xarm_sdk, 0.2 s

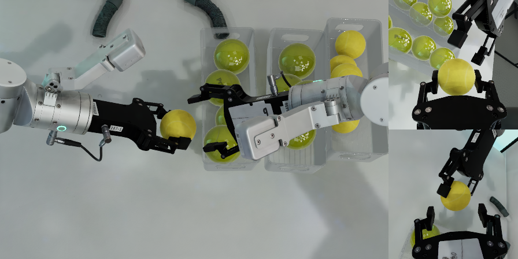R 515 -15 190, 1 86 -51, 82 28 50, 68. L 513 34 167, -1 -86 -52, -82 -29 49, 54. Camera 304 -2 867, 28 1 -96, -1 -100 -1
right.set_servo_cartesian([514.8, -15.2, 190.0, 135.9, -44.6, 143.3])
right.set_gripper_position(834)
left.set_servo_cartesian([513.0, 33.7, 167.0, 136.6, -44.6, -37.0])
left.set_gripper_position(654)

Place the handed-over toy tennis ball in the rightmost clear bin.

right.set_servo_cartesian([515.0, 2.7, 180.2, 136.2, -44.7, 143.2])
right.set_gripper_position(850)
left.set_servo_cartesian([513.0, 33.8, 167.1, 136.5, -44.6, -37.1])
left.set_gripper_position(470)
